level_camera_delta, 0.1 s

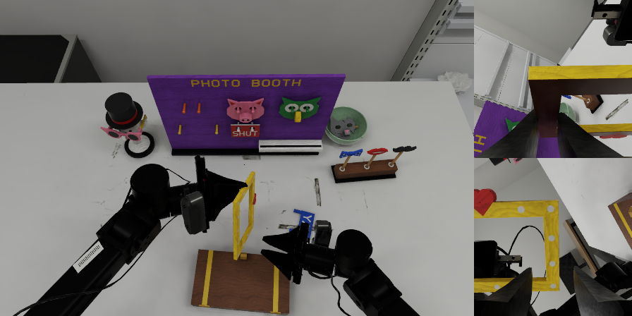R 55 728 187, -95 15 29, -2 86 -51, 35. L -4 614 275, 96 15 25, 0 87 -50, 16. Camera 908, -1 87 49, 100 1 0

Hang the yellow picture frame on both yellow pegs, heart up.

R494500502501501499501 L500500500500500500484
